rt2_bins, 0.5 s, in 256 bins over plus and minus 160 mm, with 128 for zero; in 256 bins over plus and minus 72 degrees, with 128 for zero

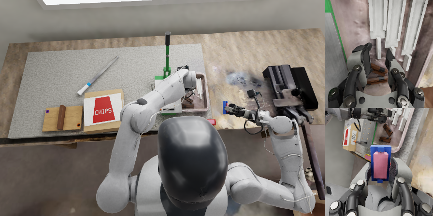R 349 -292 149, 51 74 -43, 24 -60 -76, 34. L 523 -122 33, 25 -20 -95, -2 -98 21, 23. Camera 57 57 1015, 34 -1 -94, -6 -100 -1

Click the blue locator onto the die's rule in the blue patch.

0 128 128 128 128 128 128 209 117 150 165 137 124 123 150
